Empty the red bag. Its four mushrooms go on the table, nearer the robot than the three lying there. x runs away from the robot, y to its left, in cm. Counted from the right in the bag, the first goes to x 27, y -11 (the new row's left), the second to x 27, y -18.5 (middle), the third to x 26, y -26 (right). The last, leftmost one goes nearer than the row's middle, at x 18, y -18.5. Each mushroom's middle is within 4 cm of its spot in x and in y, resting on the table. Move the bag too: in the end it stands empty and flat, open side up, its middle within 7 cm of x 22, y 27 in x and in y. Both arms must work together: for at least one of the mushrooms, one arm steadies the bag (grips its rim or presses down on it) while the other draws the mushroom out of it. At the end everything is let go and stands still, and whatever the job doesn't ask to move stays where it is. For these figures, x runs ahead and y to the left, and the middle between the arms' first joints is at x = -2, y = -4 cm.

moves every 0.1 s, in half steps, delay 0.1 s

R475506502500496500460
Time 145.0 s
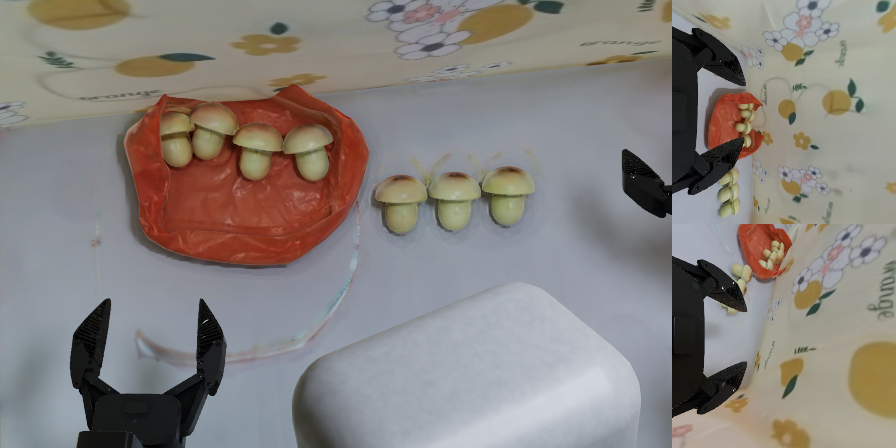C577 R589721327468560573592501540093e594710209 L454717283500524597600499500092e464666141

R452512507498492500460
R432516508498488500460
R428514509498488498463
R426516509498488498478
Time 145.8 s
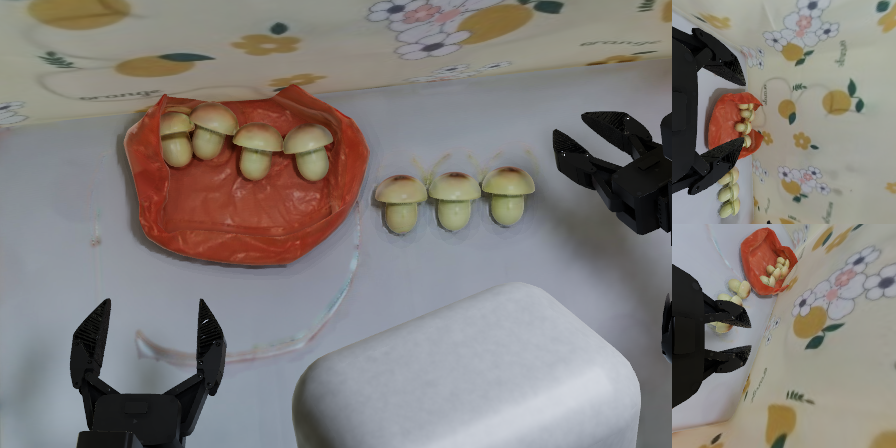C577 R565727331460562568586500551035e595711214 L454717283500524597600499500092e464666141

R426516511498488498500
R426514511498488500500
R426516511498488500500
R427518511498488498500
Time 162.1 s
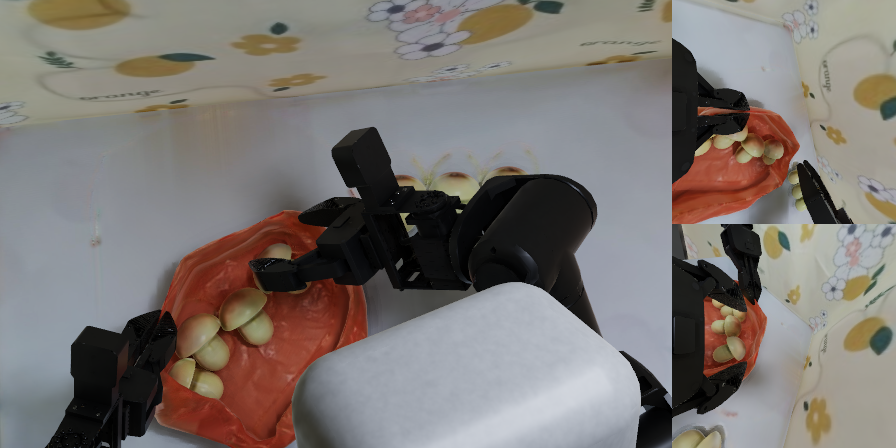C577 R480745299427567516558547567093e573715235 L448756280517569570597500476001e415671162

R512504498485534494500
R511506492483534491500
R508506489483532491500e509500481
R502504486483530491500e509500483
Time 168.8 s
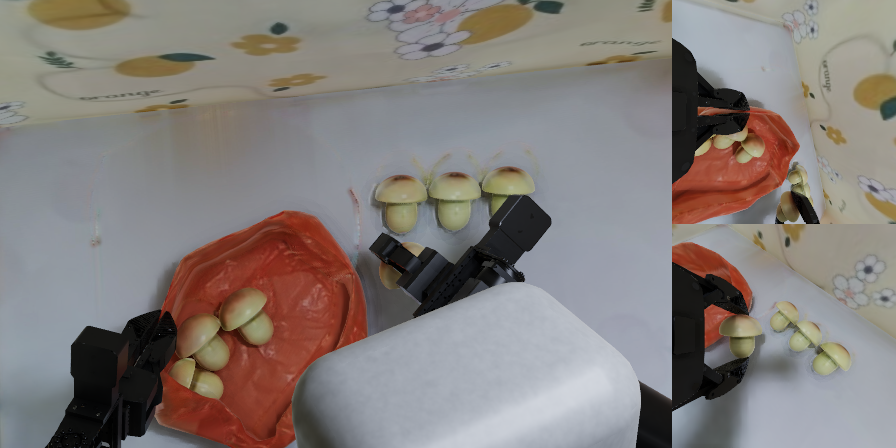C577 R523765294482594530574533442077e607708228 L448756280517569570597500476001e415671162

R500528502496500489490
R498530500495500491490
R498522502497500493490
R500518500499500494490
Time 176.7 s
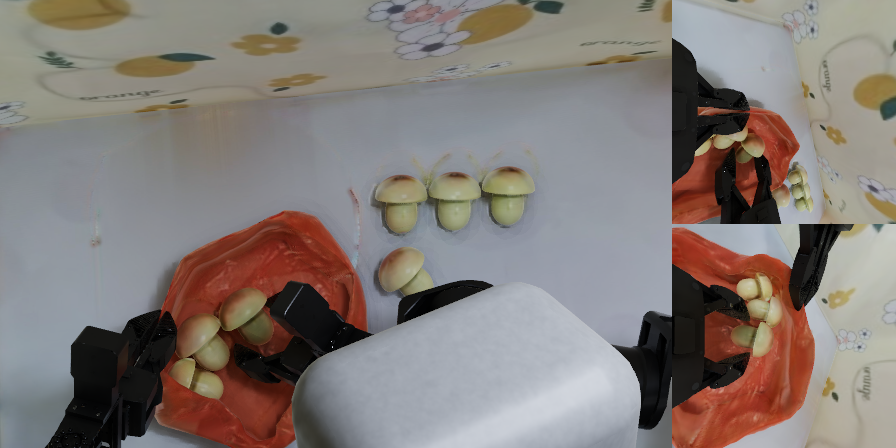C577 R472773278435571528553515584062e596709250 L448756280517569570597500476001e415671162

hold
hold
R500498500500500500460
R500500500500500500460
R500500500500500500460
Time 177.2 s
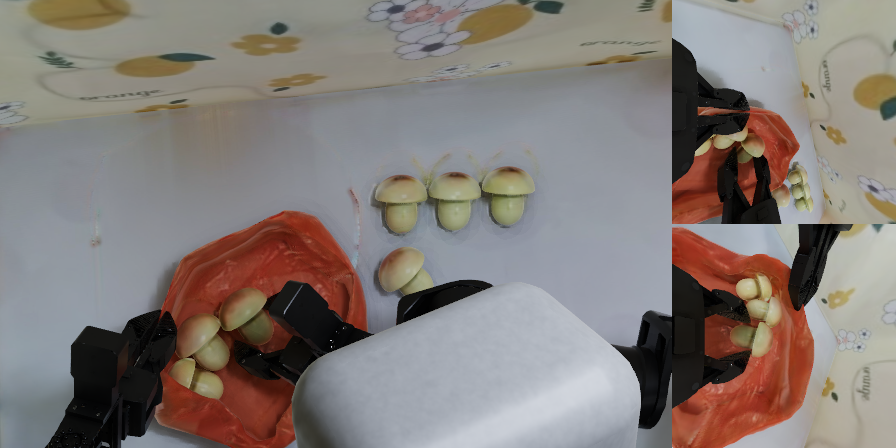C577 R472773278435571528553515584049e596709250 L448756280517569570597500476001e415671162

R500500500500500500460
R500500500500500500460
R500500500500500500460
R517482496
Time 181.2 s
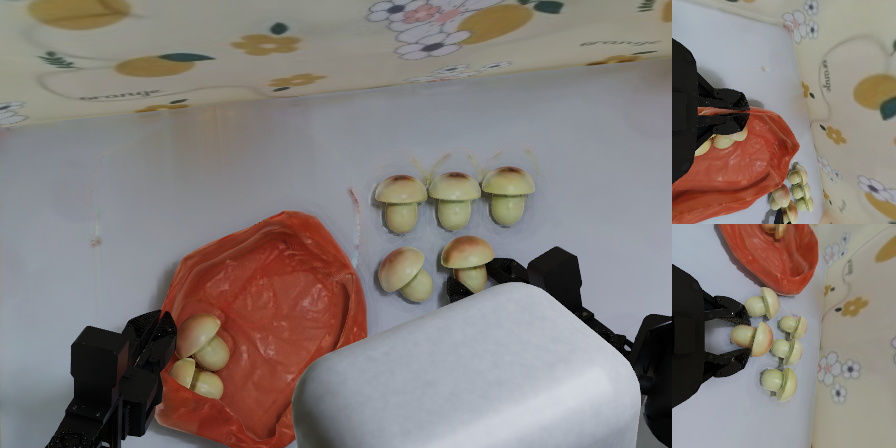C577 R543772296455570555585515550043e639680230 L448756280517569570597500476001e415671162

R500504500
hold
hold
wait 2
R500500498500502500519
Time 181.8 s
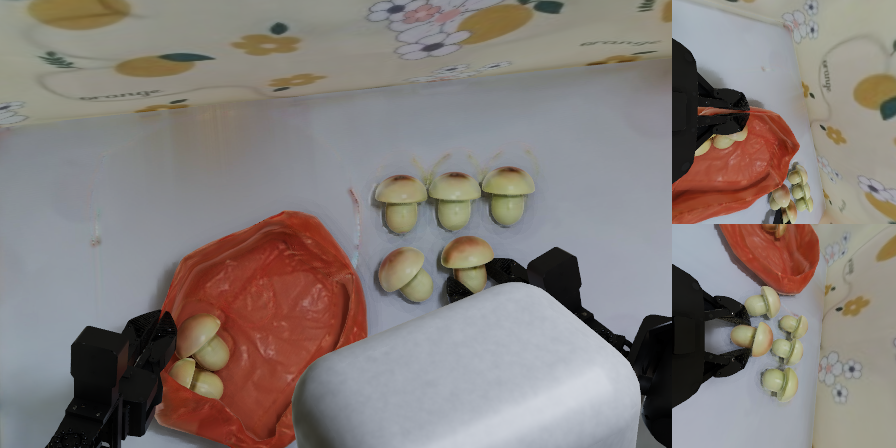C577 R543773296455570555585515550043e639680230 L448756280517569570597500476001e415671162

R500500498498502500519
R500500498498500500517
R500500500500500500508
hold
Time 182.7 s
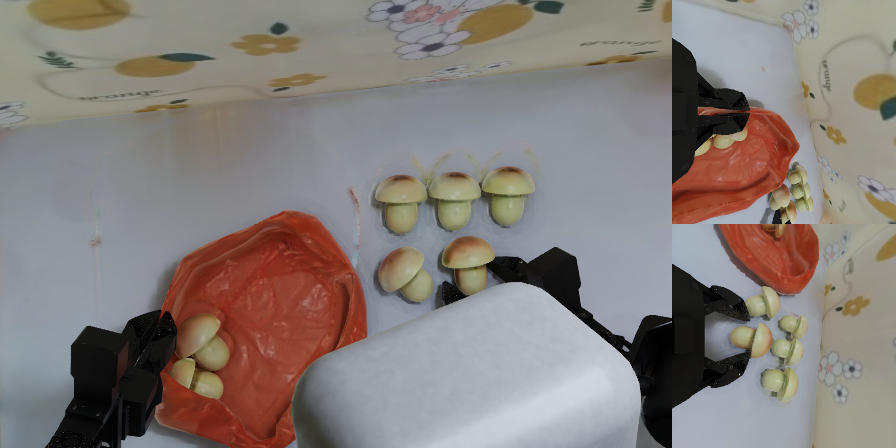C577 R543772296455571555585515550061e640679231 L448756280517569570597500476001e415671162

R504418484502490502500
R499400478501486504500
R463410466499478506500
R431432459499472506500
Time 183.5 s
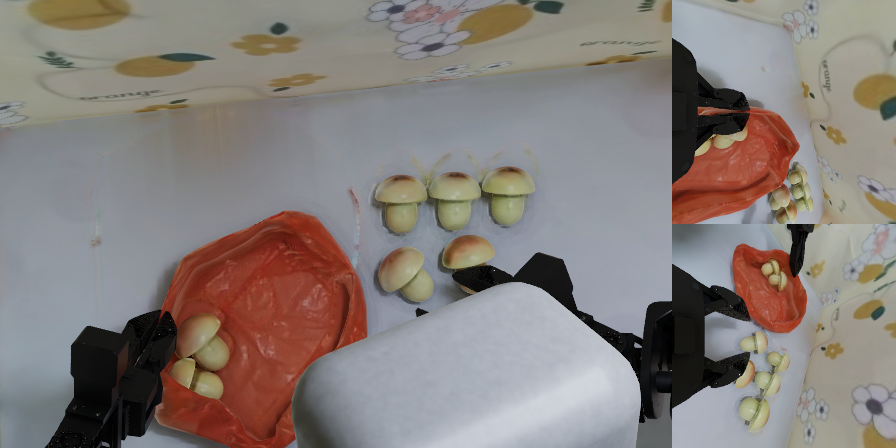C577 R529751285440568541569519570061e644671236 L448756280517569570597500476001e415671162

R453494487501488504500e478544487
R442498483501484504500
R425496476499482506500
R453496489501490504500
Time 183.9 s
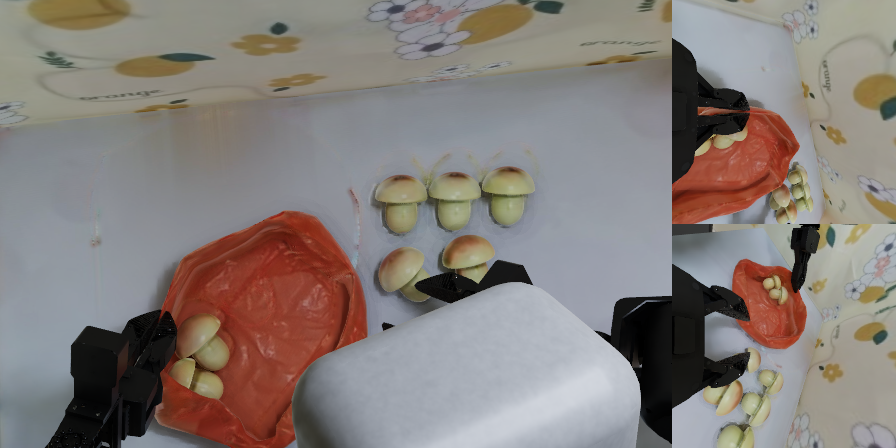C577 R518751281434567535561520577061e639681235 L448756280517569570597500476001e415671162

R453494489501488504500
R442500479499482504500
R425496476501480506500
R453498489501488504500
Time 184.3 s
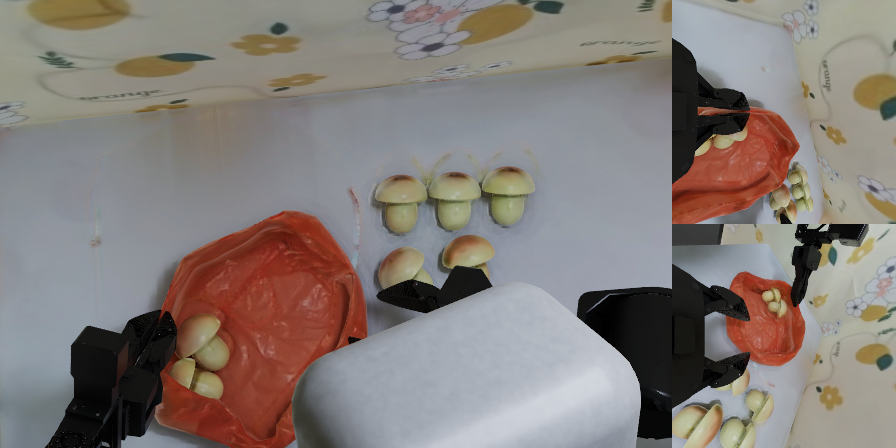C577 R507750277429565527552522583061e632689236 L448756280517569570597500476001e415671162

R453500487499490504500
R442506483500486502500
R425504476499482504500
R453500489502488502500e463530504
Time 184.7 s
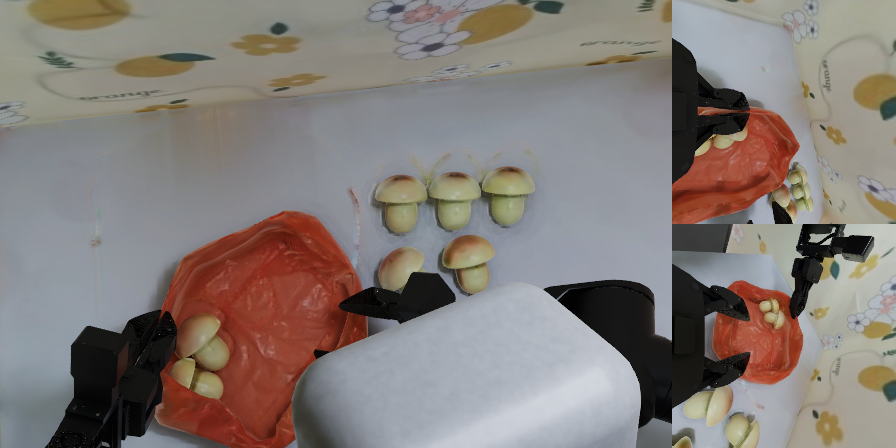C577 R496751274425563520543523587061e624696239 L448756280517569570597500476001e415671162

R457508491502490502500e462528500
R443518487499488504500
R434520482499486504500
R457514491500492502500
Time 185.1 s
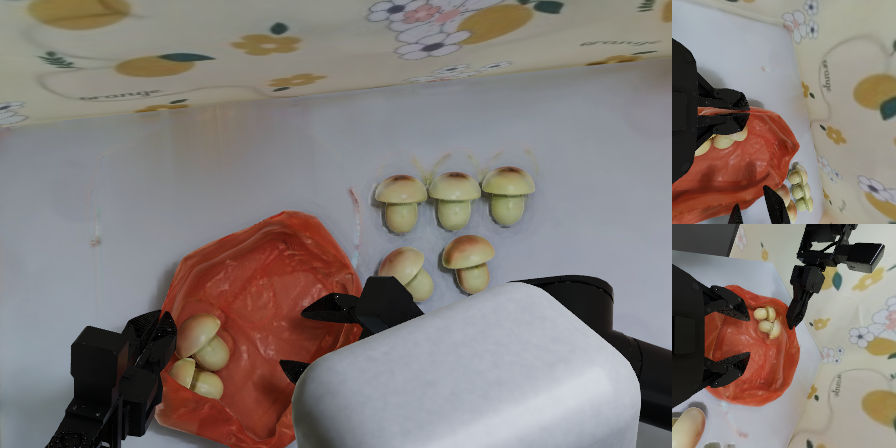C577 R485753271422562514535524591061e616702241 L448756280517569570597500476001e415671162

R466514495500494500500
R468518495500494500500
R467516493
R474514496502496502500
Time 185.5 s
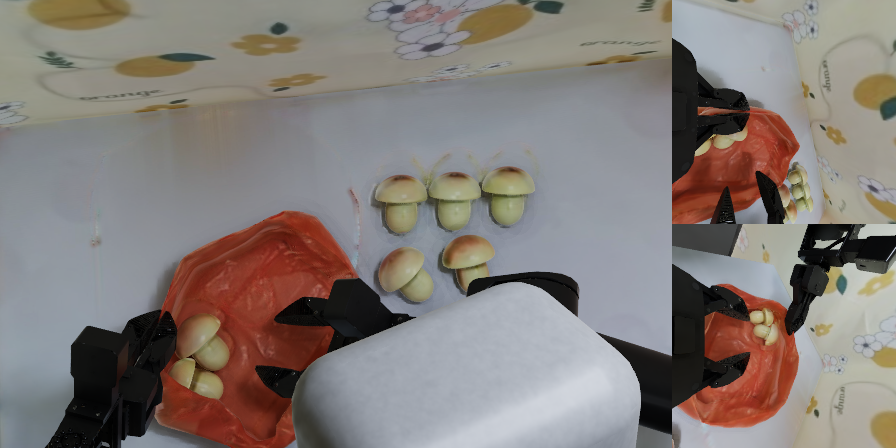C577 R478757270422561510531524592061e609705243 L448756280517569570597500476001e415671162

R478510497
R484510498
R484504498500498500500
R486504498
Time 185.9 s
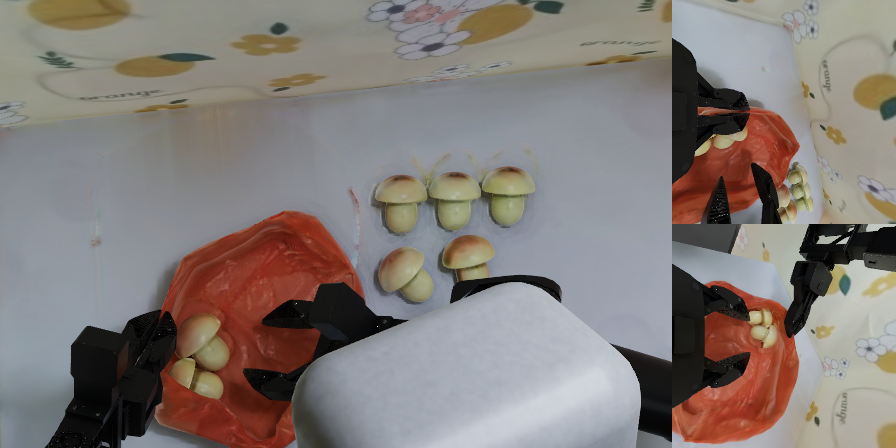C577 R474759269421561510530524592061e606707244 L448756280517569570597500476001e415671162

R488504498500496500500
R488506496
R488506500e488506496
R492504499
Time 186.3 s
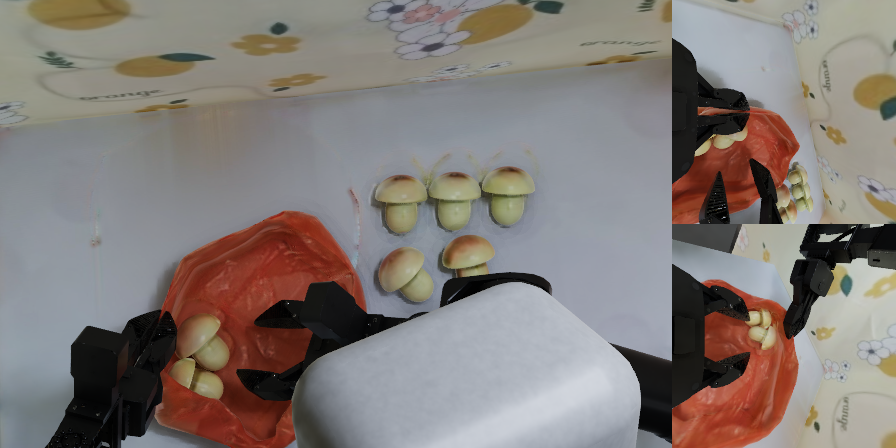C577 R472760269421561508528524593061e604708244 L448756280517569570597500476001e415671162

R496500497
hold
hold
hold
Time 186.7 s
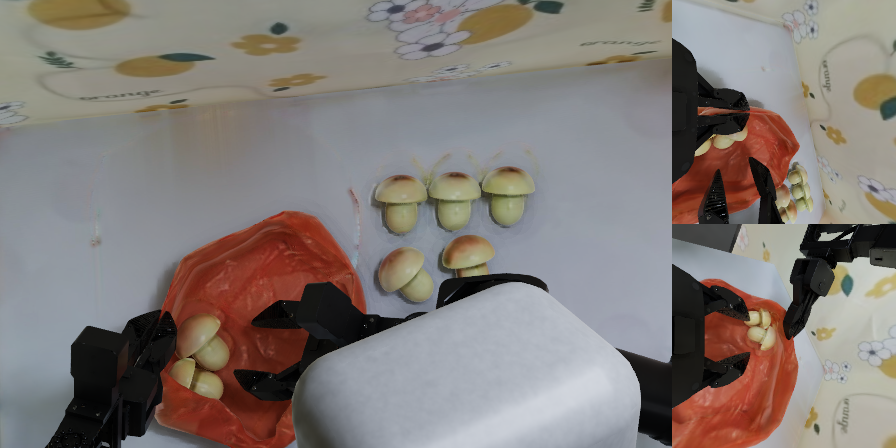C577 R472760269421561508528524593061e602708244 L448756280517569570597500476001e415671162

R484518500
R467536501
R462540498
R465532501
R471524502
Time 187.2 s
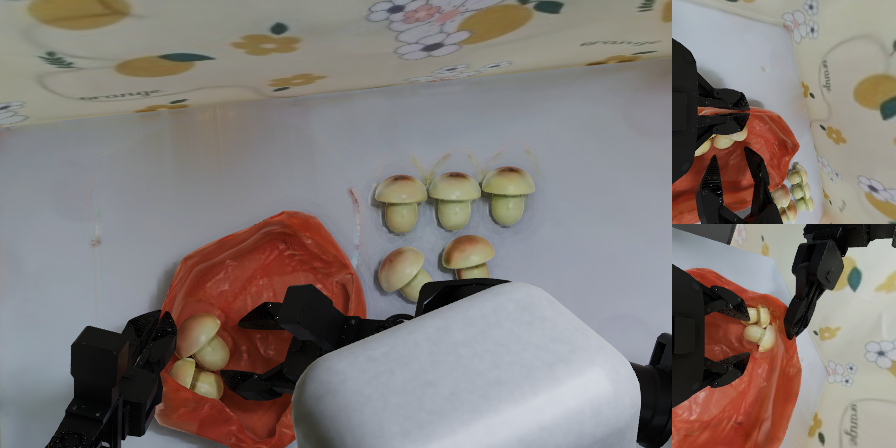C577 R466766269421561508528524593061e598710244 L448756280517569570597500476001e415671162

R484514502
R486510500
R484510502
R484510502
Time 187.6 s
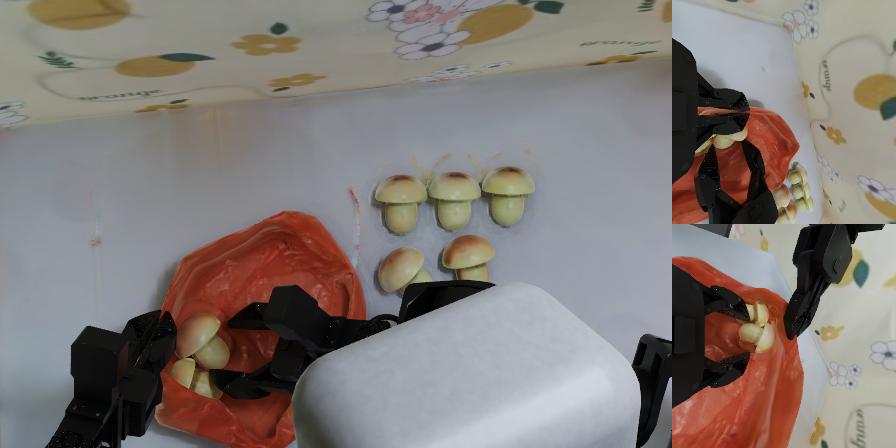C577 R463769270421561508528524593061e594711244 L448756280517569570597500476001e415671162

R488508502
R490508502
R488506500
R488506498
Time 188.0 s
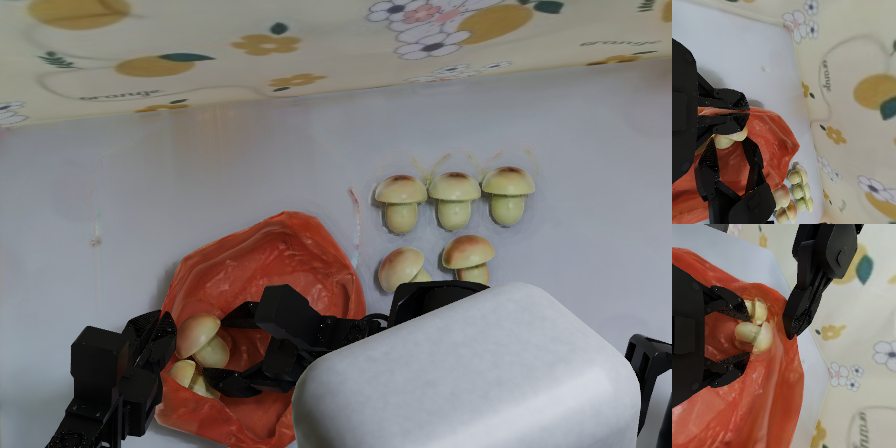C577 R460771270421561508528524593061e591712244 L448756280517569570597500476001e415671162

R488506496
R491506493
R495502491
R498502490
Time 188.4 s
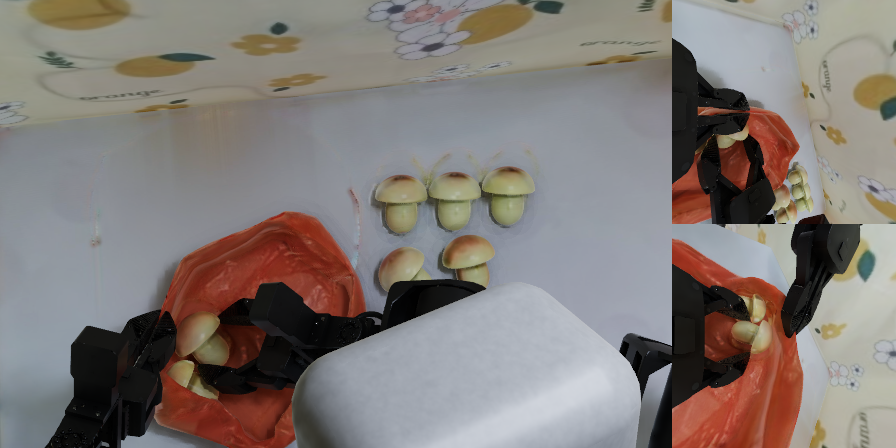C577 R459772271421561509529523593061e590712245 L448756280517569570597500476001e415671162

R498500490
R498500490
R498500490
R497502491
R497502491
R497500491
R497500491498498500460
R497500491498498500460
R499500494498498500460
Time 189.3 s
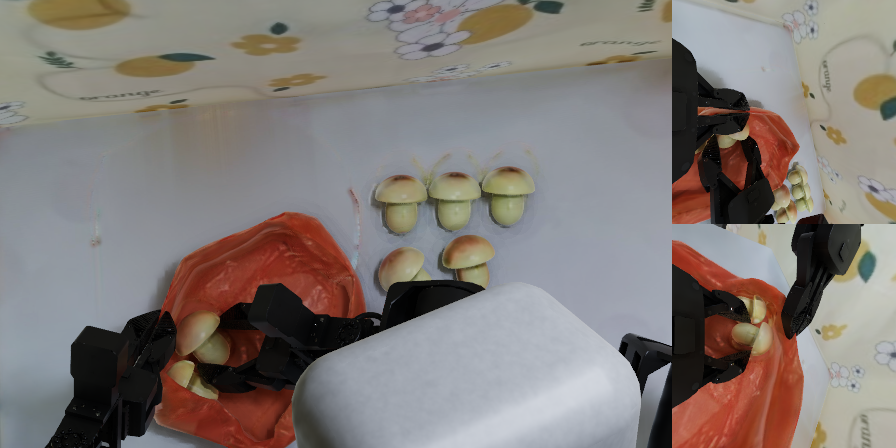C577 R458772270421561508528524593049e589712245 L448756280517569570597500476001e415671162

R502500500500500500460
R500500502500500500460
R500500502500500500460
R522490513
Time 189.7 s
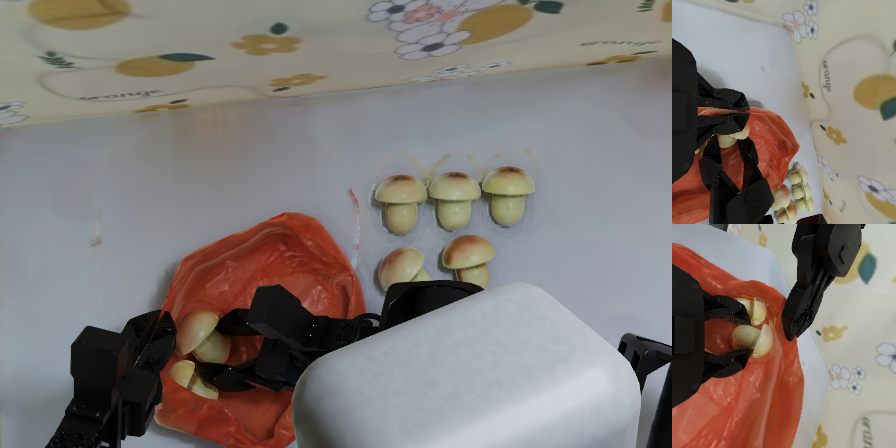C577 R458772270421561508528524593044e590712245 L448756280517569570597500476001e415671162

R543480525502502500490
R559470537504504501490
R562464534502504500490
R562464530500504500490
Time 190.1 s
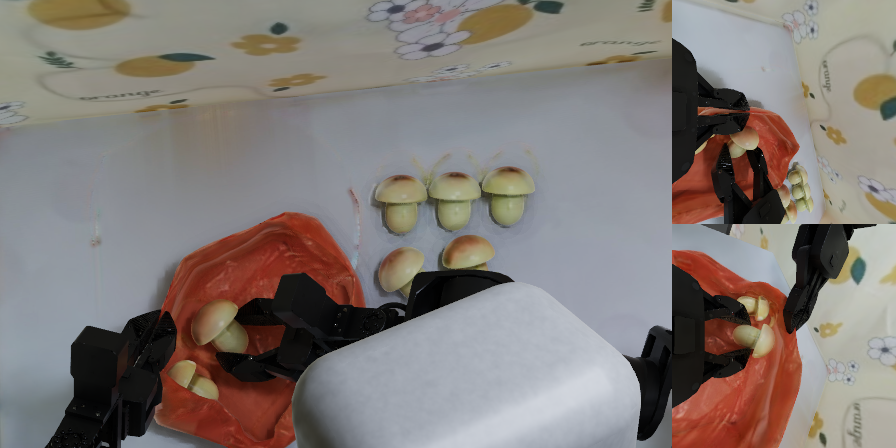C577 R466768273421560508528524593044e597710245 L448756280517569570597500476001e415671162

R572452529500508500490
R583442529502512500490e569476472
R579448524502514500490e564476463
R572458519500514500490
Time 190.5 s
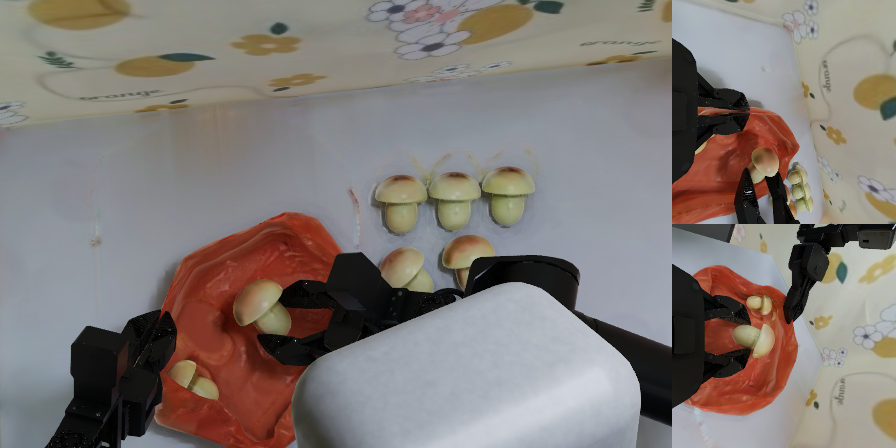C577 R481758278421560513533524591044e609705243 L448756280517569570597500476001e415671162

R566468516500512498490
R570476519502512498490
R574484517502512500490
R576492518500512500490
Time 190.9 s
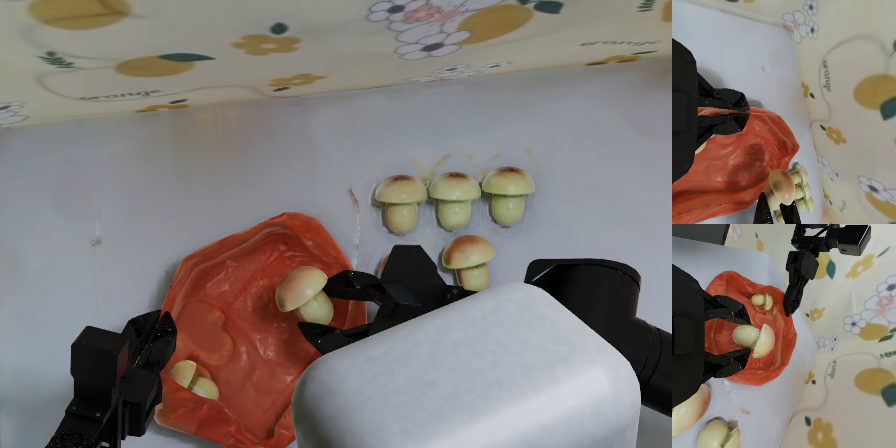C577 R494752281423560519541524588044e621699238 L448756280517569570597500476001e415671162

R577498516500510498490
R576500518500510498490e550454467
R575502515500510498490e546454466
R575502515500512500490
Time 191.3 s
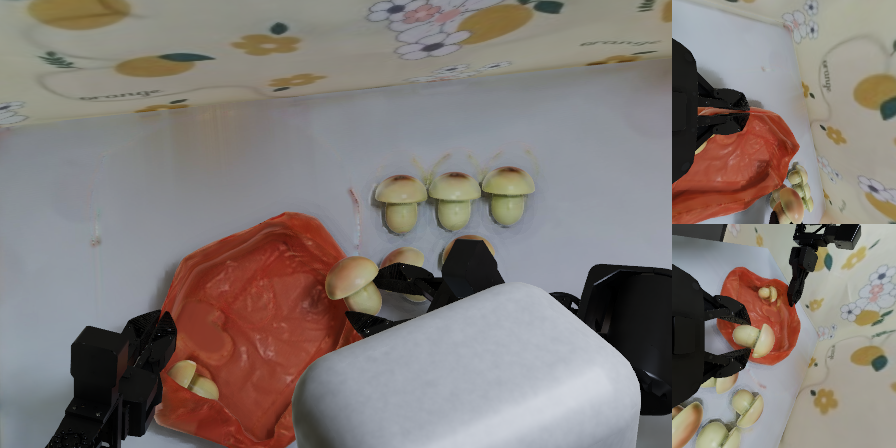C577 R508751284424560525547524585044e632690233 L448756280517569570597500476001e415671162

R578504516500510500490
R579506514500510498490
R579508514501510496490
R577506514500510498490
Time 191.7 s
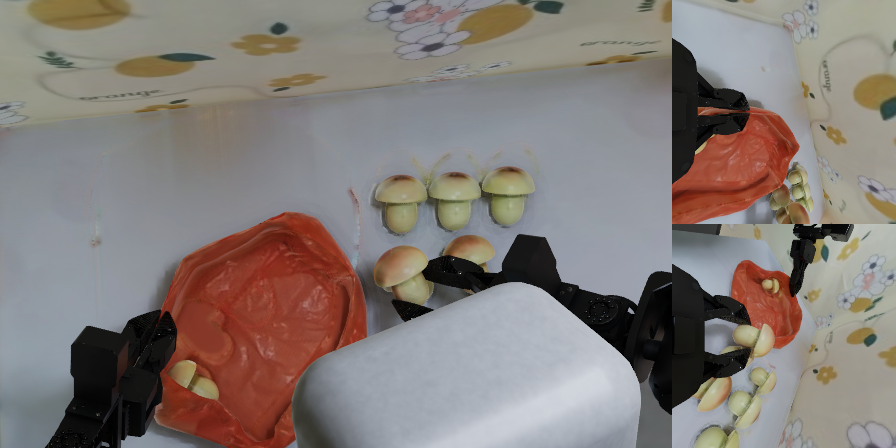C577 R523751287426560530553524581044e640678230 L448756280517569570597500476001e415671162

R579506514500510498490
R579508512499510496490e528436500
R577508512499510496490e523436506
R575504513500510498490
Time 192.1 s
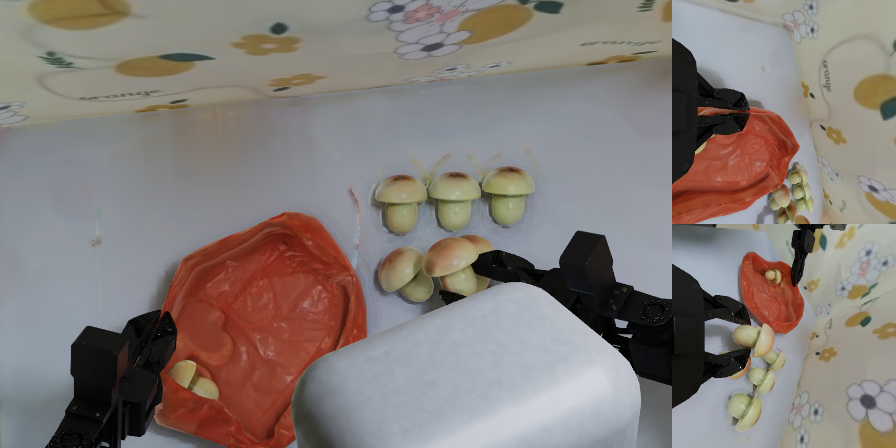C577 R537751290428560536559524577044e647665231 L448756280517569570597500476001e415671162

R577510512500508498490
R577516510498508498490
R575520509498508498490
R564538506499506496490e502504472
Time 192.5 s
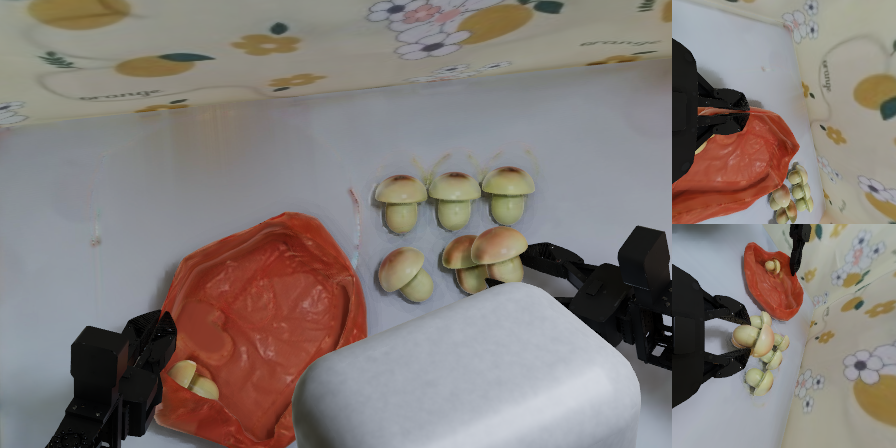C577 R552752294431559541564524573044e650654236 L448756280517569570597500476001e415671162

R552556502499504496490
R545550511500510500490
R526526516502506500490
R511526510
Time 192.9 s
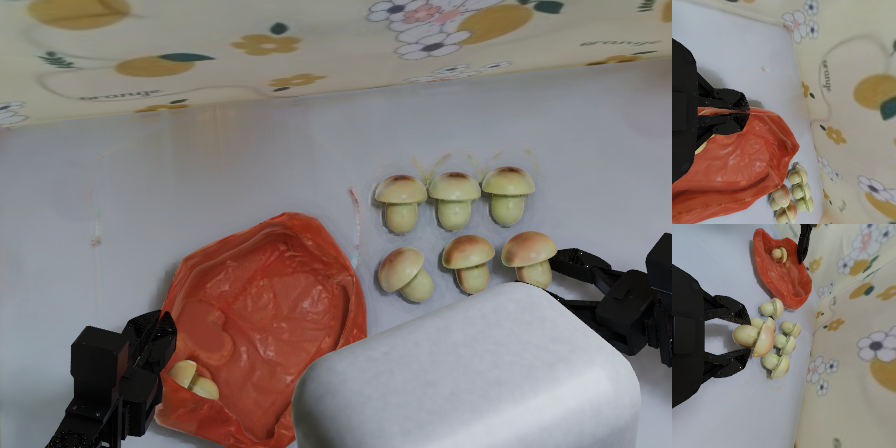C577 R561761294433561543567525570044e649658228 L448756280517569570597500476001e415671162

R503530507
R501534504
R501524506
R501518506
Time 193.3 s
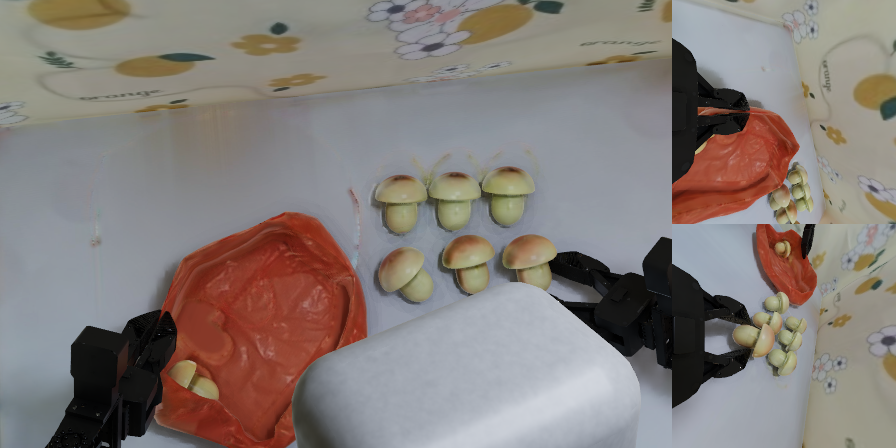C577 R562767294433561543567525570044e647664224 L448756280517569570597500476001e415671162

R501516504
R501514504
R501512504
R501510504
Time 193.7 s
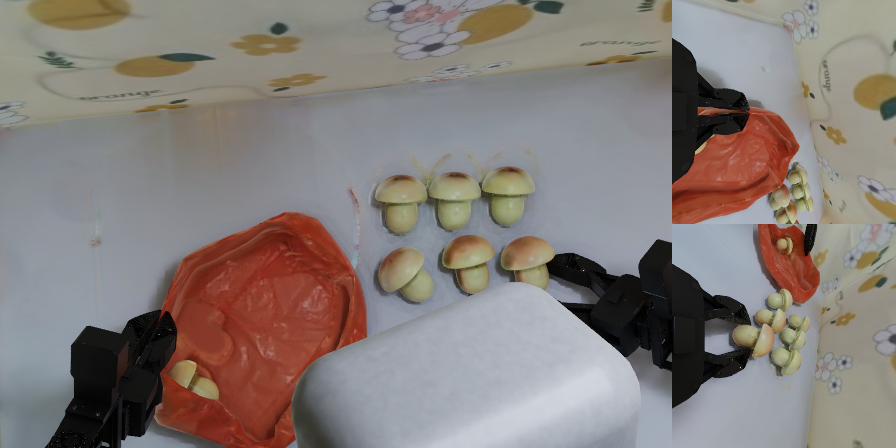C577 R562771295433561543567525570044e645668222 L448756280517569570597500476001e415671162

R500510502
R500510502
R499506504
R501502504
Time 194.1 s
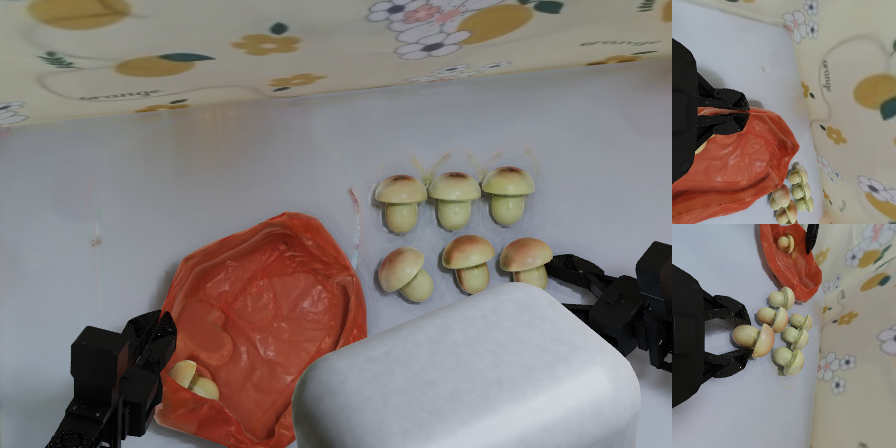C577 R562773295433561543567525570044e644670221 L448756280517569570597500476001e415671162

hold
hold
hold
R502500502502500498540
R502500502502500500540
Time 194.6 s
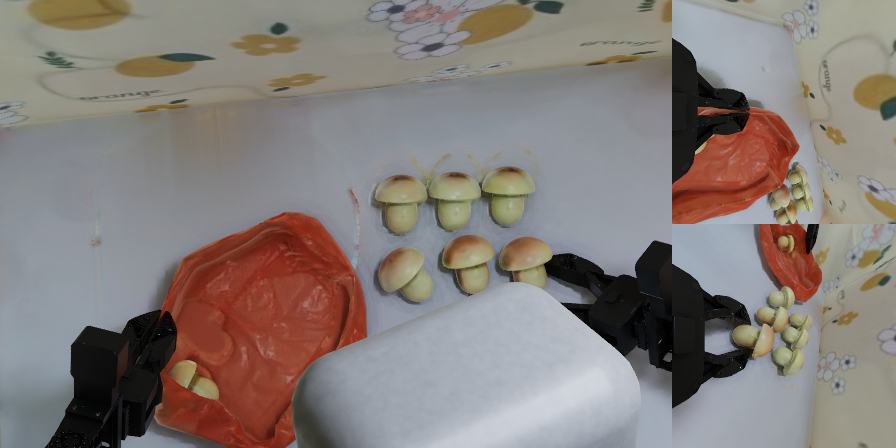C577 R562773295433561543567524570044e644670221 L448756280517569570597500476001e415671162

R500500502500500500540
R500500500500500500525
R498498502500500500510
hold
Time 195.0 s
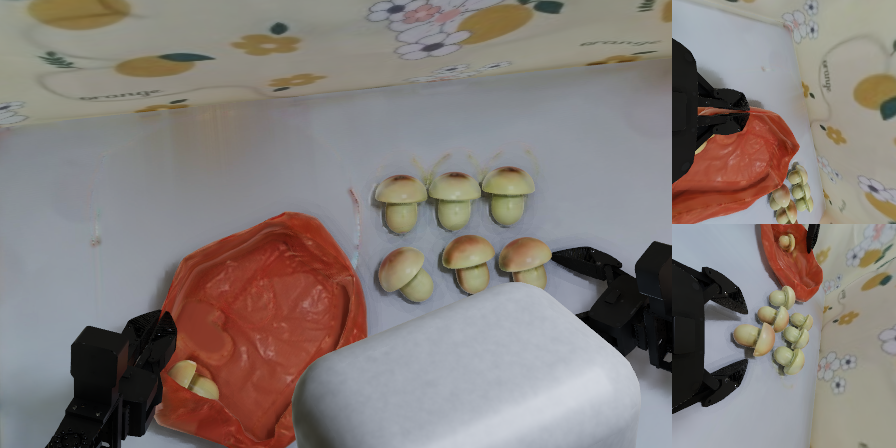C577 R563773295433561543567524570087e644670221 L448756280517569570597500476001e415671162

hold
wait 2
R507474495502494500500
R511448492504488503500
R507422483507478505500
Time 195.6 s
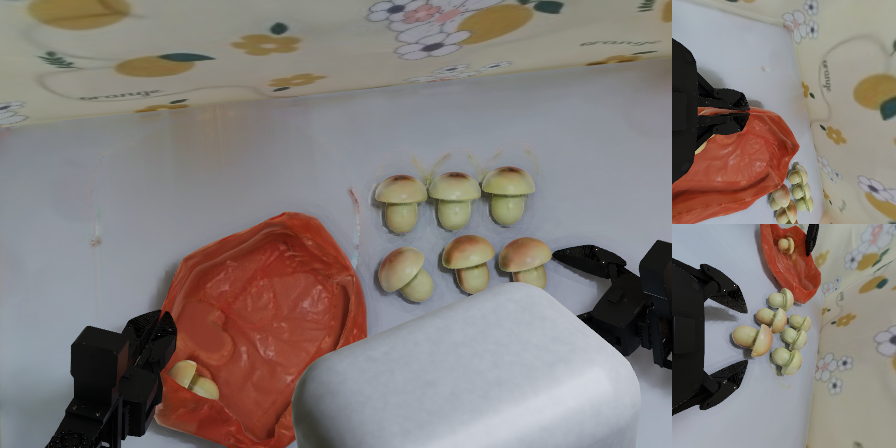C577 R563769295432560543566524572089e646667224 L448756280517569570597500476001e415671162

R496410471509470505500
R470432469509464505500
R445462463508462503500e502490516
R463482480506480503500e500512486
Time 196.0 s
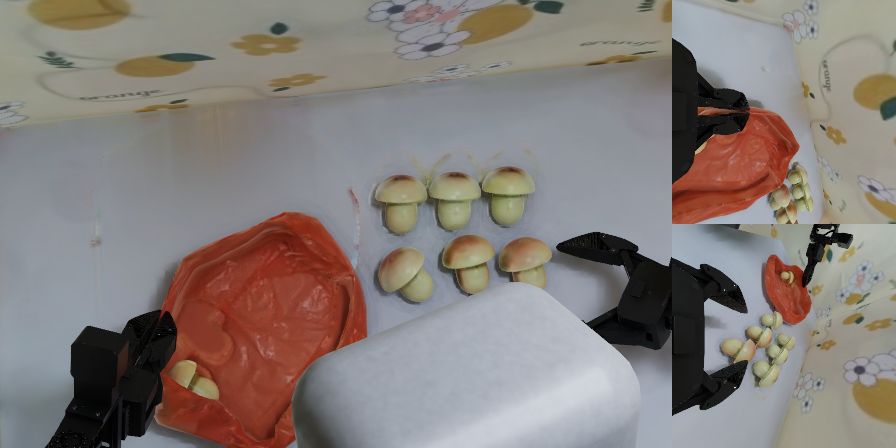C577 R560754290422554530548521585089e650652236 L448756280517569570597500476001e415671162

R454484495507482505500
R439496489509476505500
R438492495509478507500
R436490498509478507500
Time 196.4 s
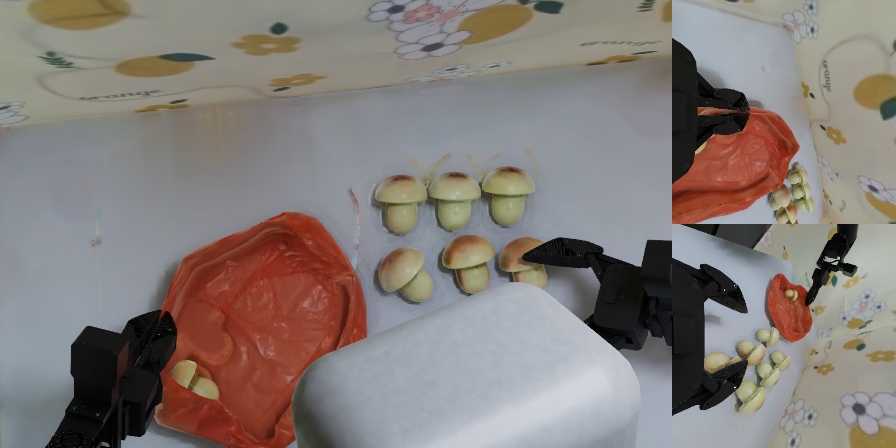C577 R550753286416551519532518593089e648660231 L448756280517569570597500476001e415671162

R430494493511474506500
R438496493509480505500
R438496495509478505500
R431498488509474505500
